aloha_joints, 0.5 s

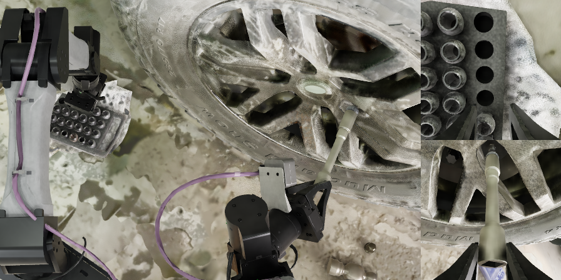R joints 48 107 26 51 57 -26, 331 -72 396, 94 -21 -28, 8 -64 76, 21. L joints 34 169 96 -12 -13 -68, 337 507 61, -5 25 -97, 98 22 1, 26. Camera 68 -33 1138, 30 19 -93, 54 -84 0
[0.602, 2.947, 1.683, -0.206, -0.235, -1.183, 0.29, 0.842, 1.869, 0.456, 0.883, 0.996, -0.461, 0.24]

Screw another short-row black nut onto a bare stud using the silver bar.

[0.602, 2.947, 1.683, -0.206, -0.235, -1.183, 0.28, 0.841, 1.872, 0.458, 0.896, 0.991, -0.469, 0.00]
